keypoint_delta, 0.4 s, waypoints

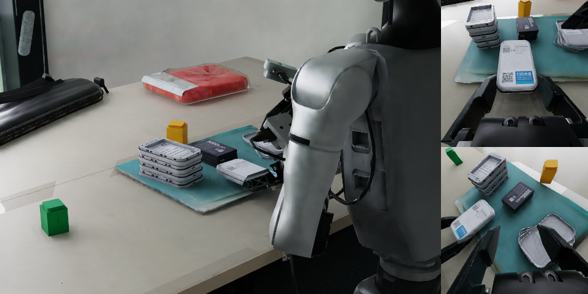R 83 489 1321, -73 67 -11, -1 15 99, 63. L 69 523 1182, -58 50 64, 75 2 67, 60. Camera 550, 0 37 93, 100 0 0

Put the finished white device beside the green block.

R505496500493500511500496511 L498496492489496494506498507
